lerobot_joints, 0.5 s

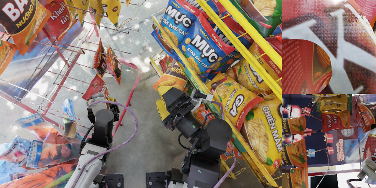R joints -17 38 41 -11 -55 84, 249 -86 889, 79 61 -8, -7 -4 -100, 91. L joints -17 62 18 13 -21 -20, 312 117 663, 87 11 -48, 19 -98 12, 56. Camera 68 -12 1427, 34 -3 -94, -4 -100 2
{"right_j1.pos": -17.4, "right_j2.pos": 37.6, "right_j3.pos": 41.2, "right_j4.pos": -11.5, "right_j5.pos": -55.1, "right_j6.pos": 84.3, "right_grip.pos": 97, "left_j1.pos": -16.6, "left_j2.pos": 61.8, "left_j3.pos": 17.6, "left_j4.pos": 13.3, "left_j5.pos": -20.8, "left_j6.pos": -19.9, "left_grip.pos": 59}

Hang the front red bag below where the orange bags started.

{"right_j1.pos": -17.4, "right_j2.pos": 37.6, "right_j3.pos": 41.2, "right_j4.pos": -11.5, "right_j5.pos": -55.1, "right_j6.pos": 84.3, "right_grip.pos": 97, "left_j1.pos": -15.1, "left_j2.pos": 63.6, "left_j3.pos": 16.9, "left_j4.pos": 15.0, "left_j5.pos": -24.8, "left_j6.pos": -10.7, "left_grip.pos": 78}
